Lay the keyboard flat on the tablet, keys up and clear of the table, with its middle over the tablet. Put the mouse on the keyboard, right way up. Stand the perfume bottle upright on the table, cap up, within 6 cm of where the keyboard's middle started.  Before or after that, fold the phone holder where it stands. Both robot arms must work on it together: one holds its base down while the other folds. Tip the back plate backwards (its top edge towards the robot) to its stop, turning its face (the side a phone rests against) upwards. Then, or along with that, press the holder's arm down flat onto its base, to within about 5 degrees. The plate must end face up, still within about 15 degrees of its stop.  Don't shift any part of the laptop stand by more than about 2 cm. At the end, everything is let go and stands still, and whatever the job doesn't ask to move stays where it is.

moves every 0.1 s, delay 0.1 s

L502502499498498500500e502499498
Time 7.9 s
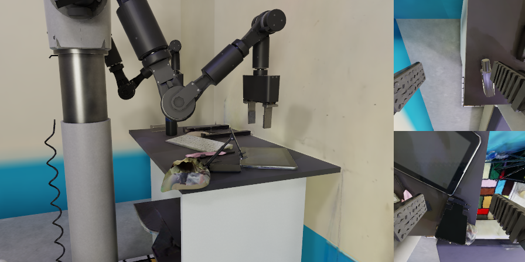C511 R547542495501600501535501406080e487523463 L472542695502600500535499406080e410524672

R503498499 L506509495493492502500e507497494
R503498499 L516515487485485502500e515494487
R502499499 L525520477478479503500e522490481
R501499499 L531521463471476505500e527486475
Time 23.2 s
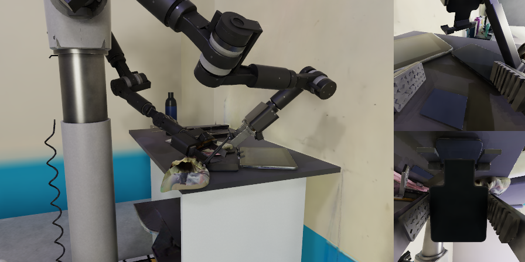C511 R526554493427568503495500400064e510497442 L517571509571533438434504425080e416517618

L499504500
L499504500
L500504500
L500504501
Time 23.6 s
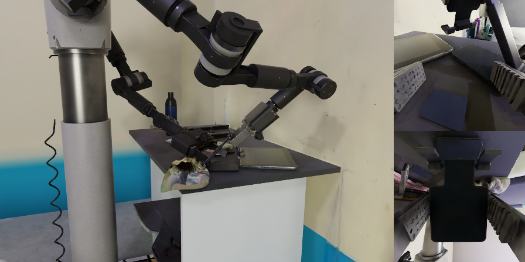C511 R526554493427568503495500400064e510497442 L517571508571533438434504425080e417516618

L499503501
L499503501
L499503501
L499503501
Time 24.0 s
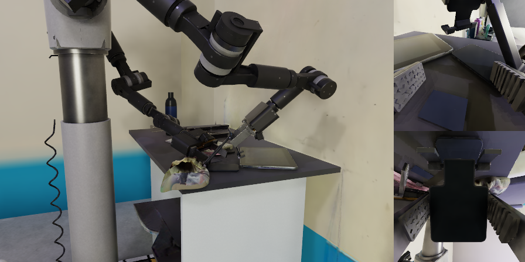C511 R526554493427568503495500400064e510497442 L517571508572533438434504425080e417516618

L499503501
L499503501
L499503501
L499503501
R504503500499500493490 L499503501
R508506500499500486490 L499503501
R509507498499500483490 L499503501
R509507497499500483490 L499503501
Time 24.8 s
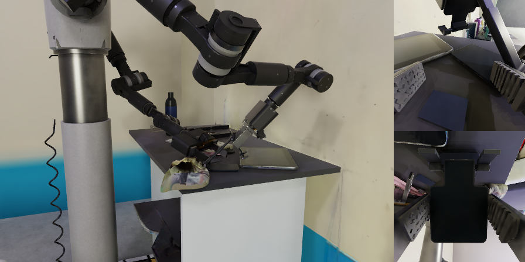C511 R529555493436577503495499400064e509497438 L517571508572533438434504425080e417516618

R508507497499500484490 L499503501
R508507498499500484490 L499503501
R507507498499500483490 L499503501
R506507498499500483490 L499503501
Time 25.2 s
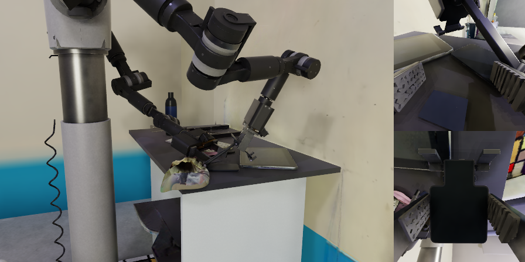C511 R533559493458591502495500400064e505498430 L517571508572533438434504425080e417516618

R506507497499500484490 L499503501
R506508497499500484490 L499503501
R505508498499500484490 L499503501
R504508498498501484490 L499503501
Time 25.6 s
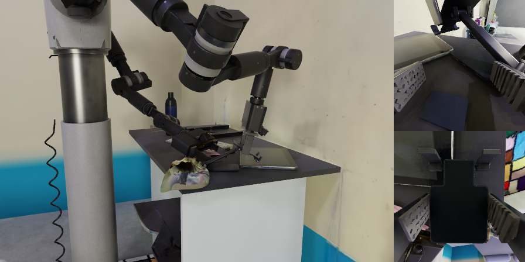C511 R536562493481598501496500400064e501499422 L517571508572533438434504425080e417516618

R503508499499501483490 L498503500
R503508499499500483490 L499503501
R502508498499500484490 L499503501
R501508499499500484490 L499503500
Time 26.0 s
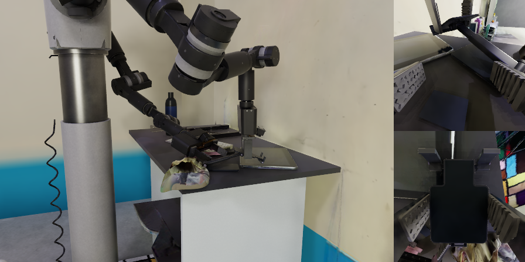C511 R538566493510600499496500400064e496500416 L518571508572533438434504425080e417516618

R501508499499501484490 L499503501
R500509499499500484490e492499489 L499503501
R499509499499500485490e493499490 L498504501
R499508499499500484490 L498503501
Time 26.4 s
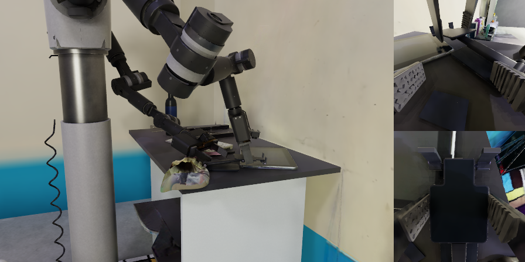C511 R539569493533594498495499400064e492502412 L518571508572533438434504425080e417516618

R499507500499500487490 L498503501
R497507499499500492490 L498504501
R498505500500499493490e500498498 L499503500
R498505500500499492490e501496498 L499503501
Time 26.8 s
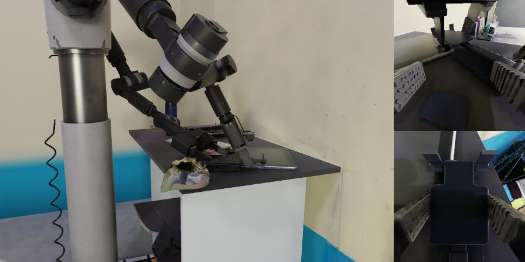C511 R540571493547588497494499400064e489503410 L517571508572533438434504425080e417516618

R499503499499500495517 L499503501
R499501500500500499517 L499503501
R500500501500500500509 L499503501
L499503501
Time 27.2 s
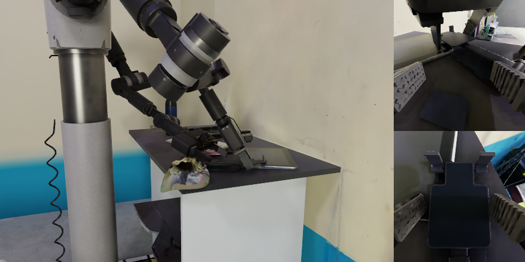C511 R540572493552585497495500400080e490502410 L517571508572533438434504425080e416516618

L499503501
L499503501
R500486500 L498494501
R500472499 L498485501
R503456500 L499478502
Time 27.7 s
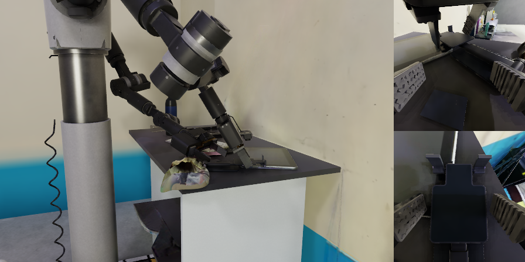C511 R539569493551586497494500400080e493498410 L517570509571534438433506426080e414518618

R507445499 L500471501
R511461500499499497500 L500482500e478509488
R511482501499499497500 L499495500e488504492
R502497501 L498502500
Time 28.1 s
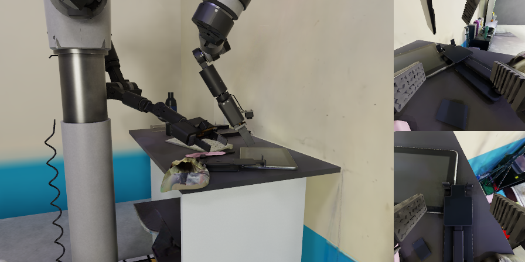C511 R540554493553585496494500400080e510473411 L517562509571534438433506426080e406522616

hold
hold
hold
L501499501501501499500e500500501
L502497504506504496500e505500507
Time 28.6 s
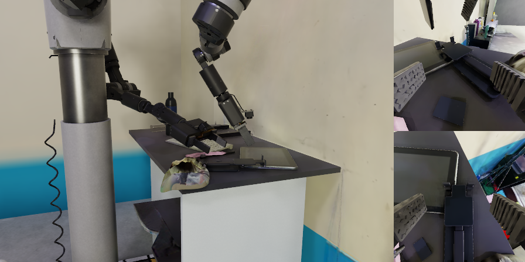C511 R540554493553585497494500400080e510473412 L516562509571534438433506426080e406522616

L503495507511508493500e513499517
L505491513517513489500e520497526
L505490518521517486500e525494534
L505490524525520484500e530490540
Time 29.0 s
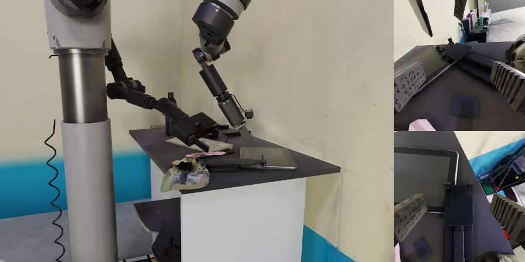C511 R540554493553585497494500400080e510473412 L517560512565539435425528440080e412521623

L502492531529523483500e534485545
L499493537531525482500e535480549
L497495545533526483500e536474552
L495498552534527484500e535469552
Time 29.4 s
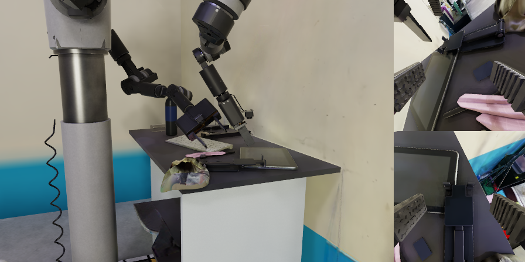C511 R540554493553585497494500400080e510473412 L515558524552553433423562489080e424515641

L494499559533527484500e532465552
L492500565533526486500e528462551
L491500568532525489500e524460547
L492498566528523491500e520461541
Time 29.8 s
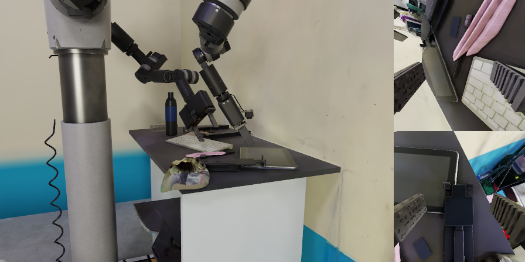C511 R540554493553585497494500400080e510473412 L510558548540574446445567550080e436501661

L493498563525520493500e515464536
L493498555521516496500e511469529
L495497541515511497500e508476521
L498497525509506498500e504485512
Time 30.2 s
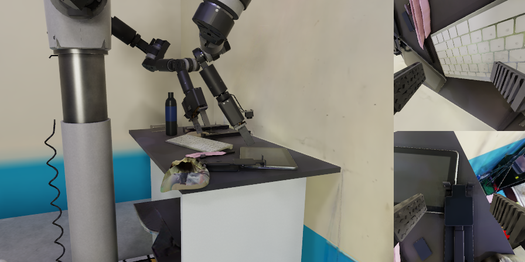C511 R540554493553585497494500400080e510473412 L506558571534587463468547582080e442488674

L500498511504502499500e502494505
L501499503
hold
hold
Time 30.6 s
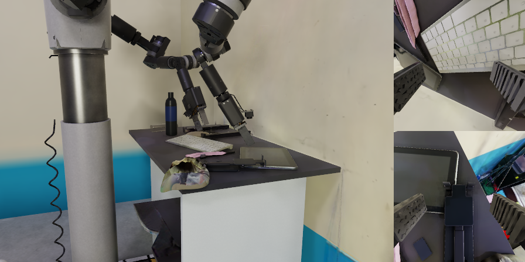C511 R540554493553585497494500400080e510473412 L506557576533588467472543586080e442485678

hold
L499502510503501500500e498501504
L497508536510505501500e493504512
L494512567518509502500e487507522
L489513589523510504500e482508529
L485509592523510506500e480508530
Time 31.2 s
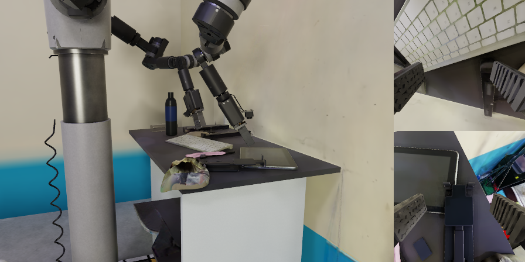C511 R540554493553585497494500400080e510473412 L504561596529594482481524595080e440487683

L485505580519508506500e482506526
L489502552512504504500e487504517
L495501522504501502500e494502508
L499500504
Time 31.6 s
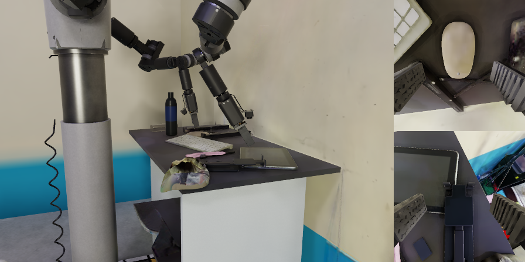C511 R540554493553585497494500400080e510473412 L498563623521598503490499600080e434489692

hold
hold
hold
L499506500500500500486
L499512499500501500486
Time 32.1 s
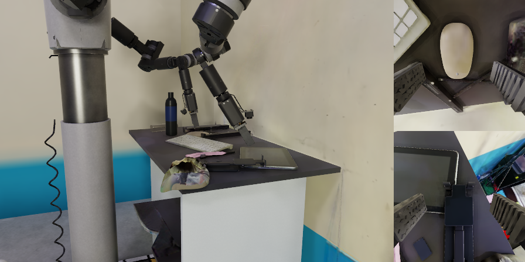C511 R540554493553585497494500400080e510473412 L498563623521598502490500600073e433489692

L499515498500501500494
L498515498
L498514498
L499514499
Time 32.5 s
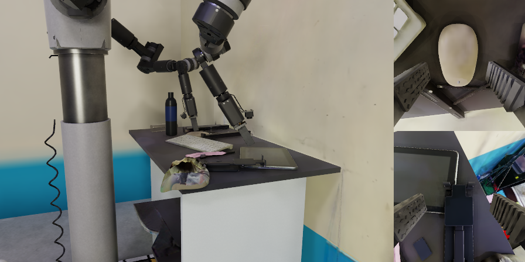C511 R540554493553585497494500400080e510473412 L498568623521598502491500600069e432491691

L499514500
L499509500
L499508500
L500510499
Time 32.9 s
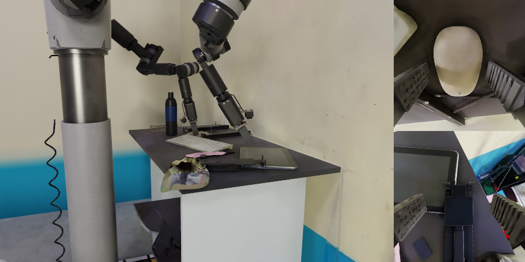C511 R540554493553585497494500400080e510473412 L498573623521598502491500600069e431493690

L499507499500500500474
L499502500500500500474
L500500500500500500488
L500500500500500501488
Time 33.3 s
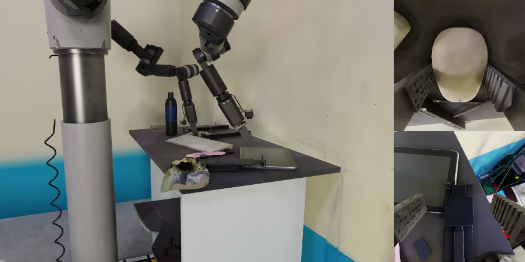C511 R540554493553585497494500400080e510473412 L498575623521598502491500600055e431494690

L500500500500500500488
L500490500
L500480500
L501471500
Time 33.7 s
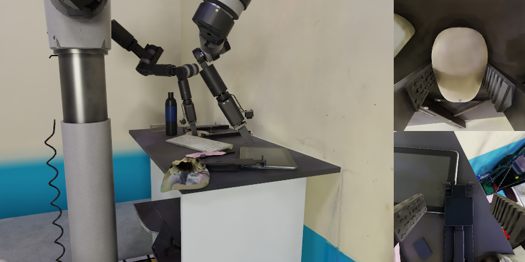C511 R540554493553585497494500400080e510473412 L497572623521598502492500600055e432493690

L502465500
L502460501
L502458501
L503475500
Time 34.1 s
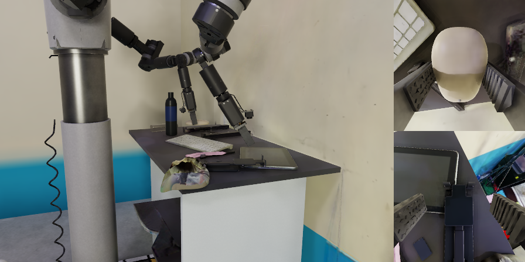C511 R540554493553585497494500400080e510473412 L497559623520598502492500600055e434488692

L503491500e501501498
Le499505497
hold
hold
